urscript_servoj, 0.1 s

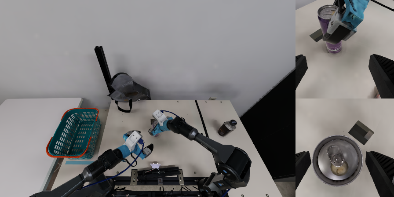R joints 40 92 -68 -2 39 3, 319 -8 270, 40 34 -85, 64 -77 0, 85. L joints -47 52 -29 1 16 -1, 211 68 310, 58 -60 -55, -71 -70 1, 92. Camera -61 52 1014, 64 0 -77, 0 -100 0
servoj([0.7016, 1.6038, -1.1884, -0.0321, 0.6732, 0.0485]) # right
rq_move(26) # right
servoj([-0.8224, 0.9041, -0.5076, 0.0211, 0.2801, -0.0242]) # left
rq_move(9) # left

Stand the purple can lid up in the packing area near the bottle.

servoj([0.7043, 1.6042, -1.1816, -0.0468, 0.6470, 0.0633]) # right
rq_move(25) # right
servoj([-0.8270, 0.8957, -0.5208, 0.0654, 0.3030, -0.0659]) # left
